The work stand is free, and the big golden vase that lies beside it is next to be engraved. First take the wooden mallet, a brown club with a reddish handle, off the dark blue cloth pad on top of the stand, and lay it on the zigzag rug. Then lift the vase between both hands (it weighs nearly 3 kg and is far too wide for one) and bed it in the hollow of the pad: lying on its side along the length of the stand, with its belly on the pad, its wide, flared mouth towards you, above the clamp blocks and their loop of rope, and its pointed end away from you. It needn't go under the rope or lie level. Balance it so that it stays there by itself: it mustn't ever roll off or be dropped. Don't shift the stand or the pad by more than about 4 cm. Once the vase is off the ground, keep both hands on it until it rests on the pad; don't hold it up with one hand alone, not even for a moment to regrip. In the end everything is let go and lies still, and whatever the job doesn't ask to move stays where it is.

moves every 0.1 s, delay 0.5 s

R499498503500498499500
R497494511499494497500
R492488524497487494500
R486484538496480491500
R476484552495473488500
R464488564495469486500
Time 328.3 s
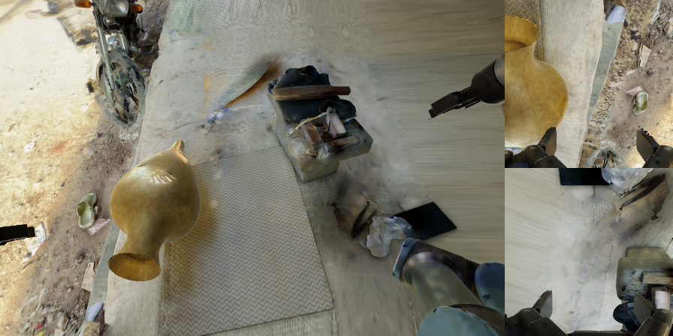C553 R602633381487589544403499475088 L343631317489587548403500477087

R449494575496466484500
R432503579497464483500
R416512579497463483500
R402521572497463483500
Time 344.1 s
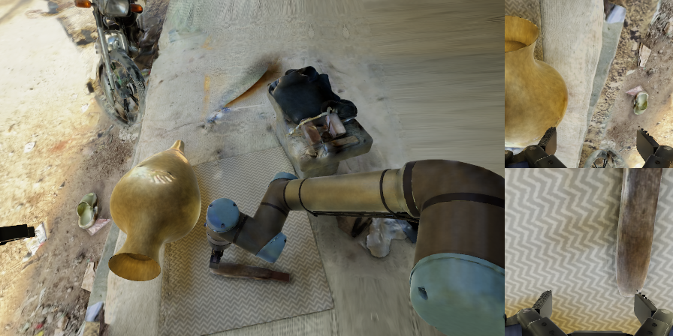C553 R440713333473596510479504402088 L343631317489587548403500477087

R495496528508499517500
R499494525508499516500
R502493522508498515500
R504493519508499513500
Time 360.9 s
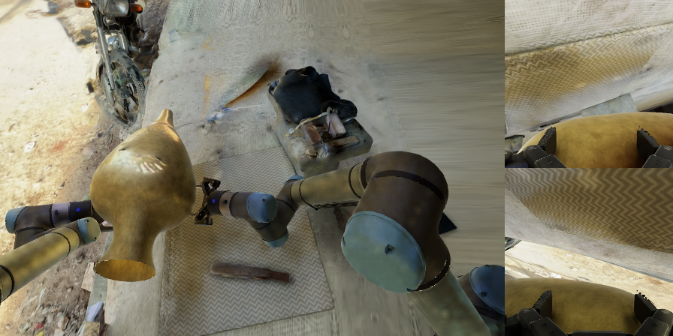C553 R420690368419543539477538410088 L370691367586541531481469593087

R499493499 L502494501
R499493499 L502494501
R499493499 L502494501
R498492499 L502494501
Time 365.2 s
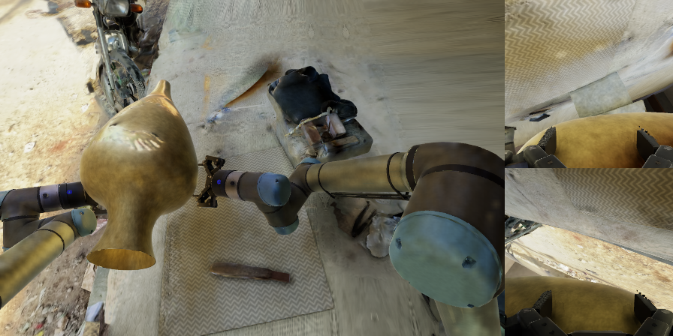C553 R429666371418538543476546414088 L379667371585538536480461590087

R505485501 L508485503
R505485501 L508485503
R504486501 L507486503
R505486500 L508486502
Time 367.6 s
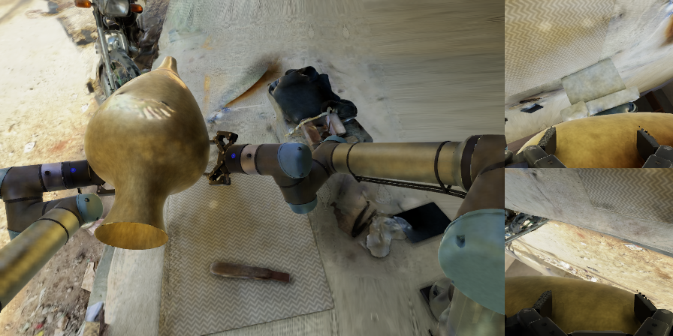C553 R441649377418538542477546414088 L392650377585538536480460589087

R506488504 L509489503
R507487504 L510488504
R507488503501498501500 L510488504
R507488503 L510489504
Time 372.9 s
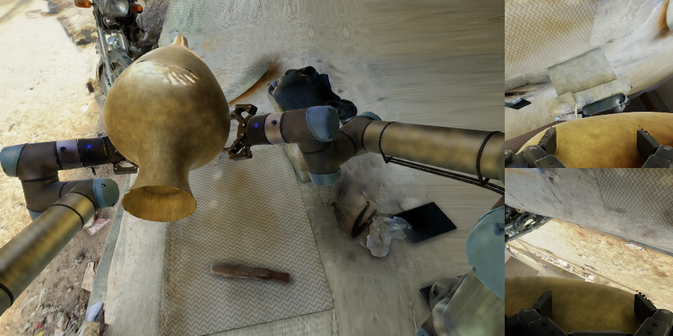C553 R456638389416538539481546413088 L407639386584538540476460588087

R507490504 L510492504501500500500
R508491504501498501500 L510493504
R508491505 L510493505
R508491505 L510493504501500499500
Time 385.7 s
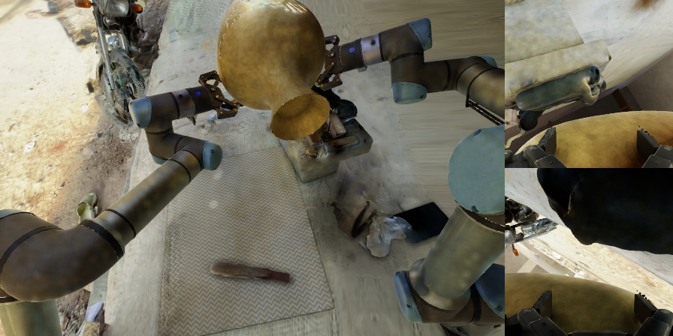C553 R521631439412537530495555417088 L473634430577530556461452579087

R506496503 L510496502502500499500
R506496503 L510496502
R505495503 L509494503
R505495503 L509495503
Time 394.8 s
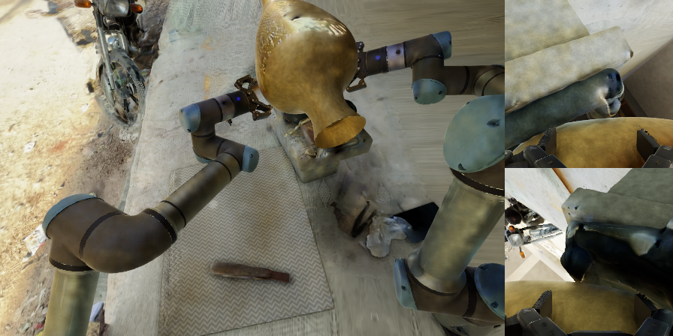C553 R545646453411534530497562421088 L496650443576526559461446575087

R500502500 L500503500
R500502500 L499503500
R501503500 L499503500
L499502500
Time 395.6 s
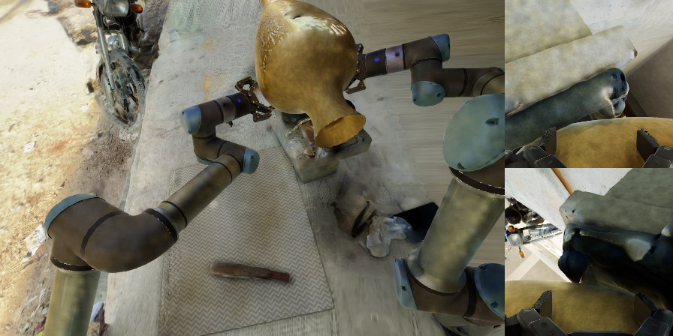C553 R545648453411534530497562421088 L497652442577526559461446575087

L499502501
hold
hold
hold
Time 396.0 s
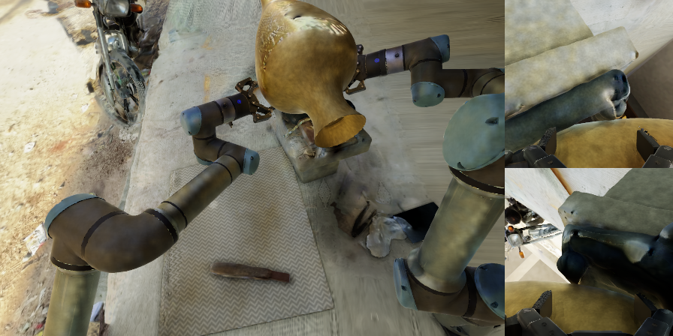C553 R545649453411534530497562421088 L497653442577526559461446575087

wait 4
R504499501 L496499499
R508499502 L492499498
R513497503 L487497497
R514495504 L485492496
R512494503 L487492496
R512493503 L488492496
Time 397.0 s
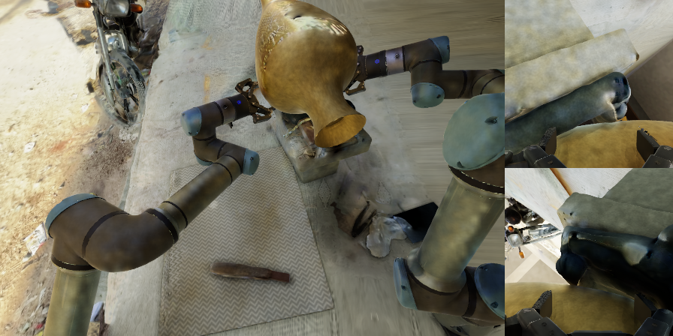C553 R545649453411534530497562421088 L496653443577526559461446575087

R512492502 L488491496
R515490503 L485490496
R513491503 L487490497
R513490503 L487490497
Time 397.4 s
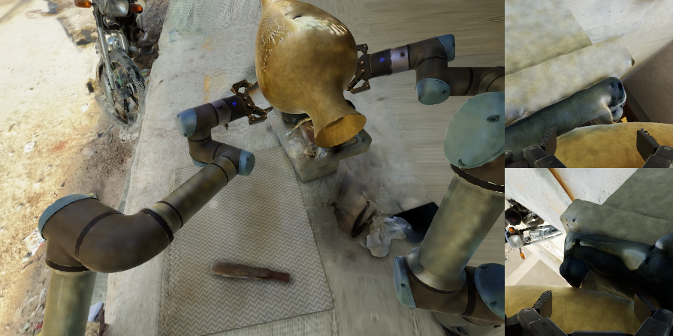C553 R549649454411534530497562421088 L492653442577526559461446575087

R512489503 L488488496
R513488503 L486488496
R513488503 L487487496
R508491502 L491491498
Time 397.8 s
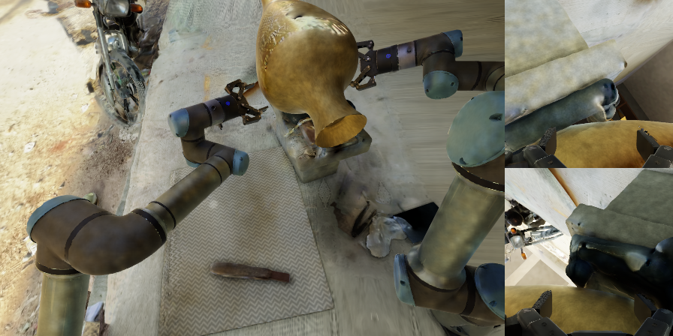C553 R553647455411534530497561421088 L488652441577526559461446575087

R507490501 L492489497
R507488501 L492488498
R510485502 L489484497
R510484502 L490484497
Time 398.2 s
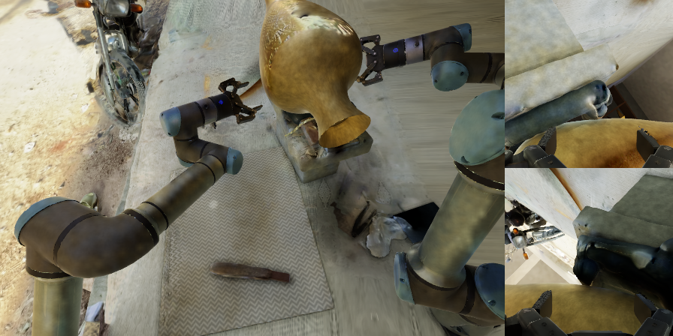C553 R558644456411534530497561421088 L483649439577526559461446575087

R507488502 L492487497
R504492501 L496492498
R501497500 L499496499
L500497499
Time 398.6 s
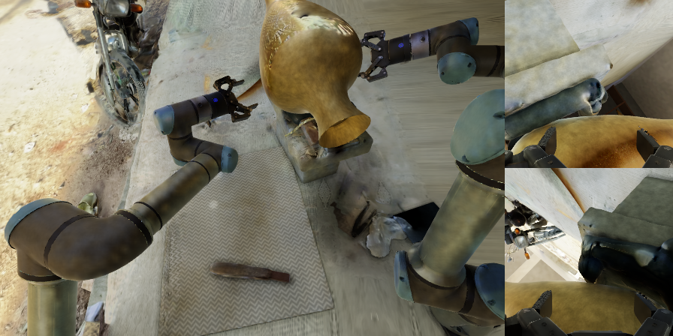C553 R562641457411534530497561421088 L480645439577526559461446575087

L500497499
L500498499
hold
hold
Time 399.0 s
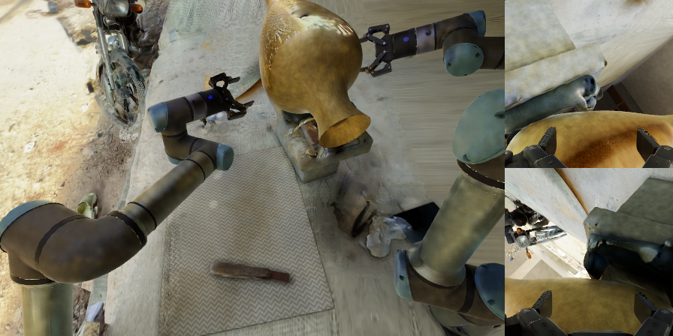C553 R564638458411534530497562421088 L477642438577526559461446575087

hold
hold
hold
hold
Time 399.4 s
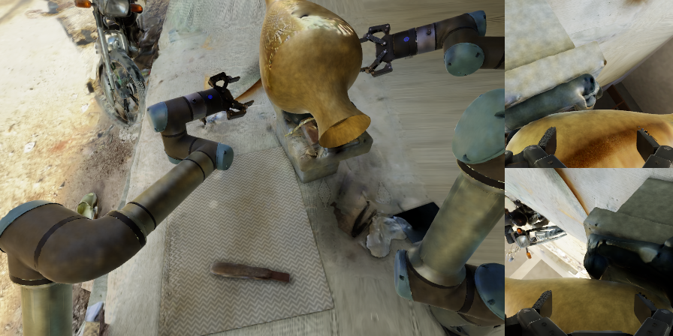C553 R564638458411534530497562421088 L477642438577526559461446575087

hold
hold
hold
hold
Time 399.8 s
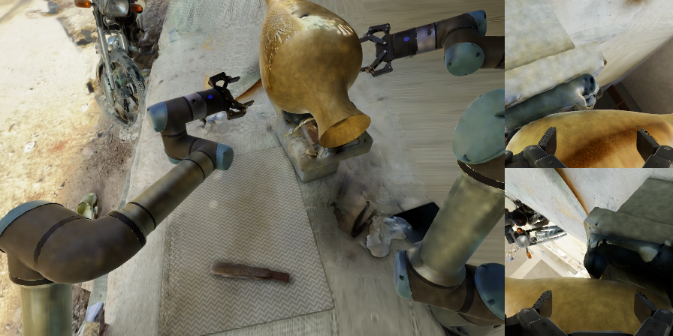C553 R564637457411534530497562421088 L477641438577526559461446575087

hold
hold
hold
hold
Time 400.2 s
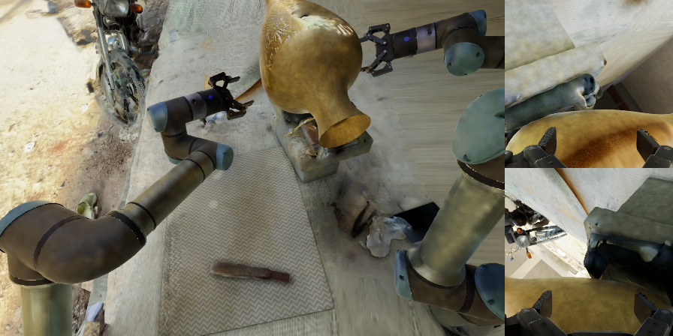C553 R564637457411534530497562421088 L477641438577526559461446575087

hold
hold
hold
hold
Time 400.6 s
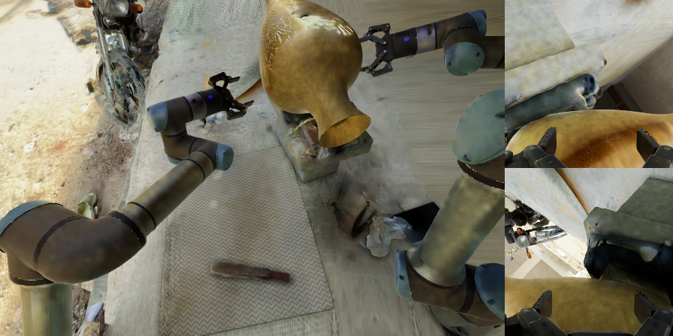C553 R564637458411534530497562421088 L477641438577526559461446575087

hold
hold
hold
hold
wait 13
done
